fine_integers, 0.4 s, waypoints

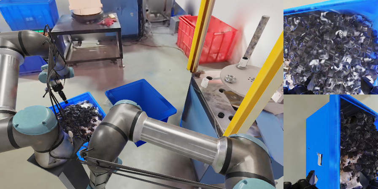R 234 415 257, 38 59 -71, 39 59 71, 87. L 451 805 317, -10 -31 -95, 49 81 -32, 88. Camera -193 -134 1236, 69 29 -66, 38 -92 0
23408,41527,25745,7756,26090,10814,8677,45104,80514,31655,-8030,-29727,5131,8757

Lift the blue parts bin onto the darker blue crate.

23408,41500,25713,7755,26093,10807,8718,53587,90375,25690,-7672,-30606,6771,8760
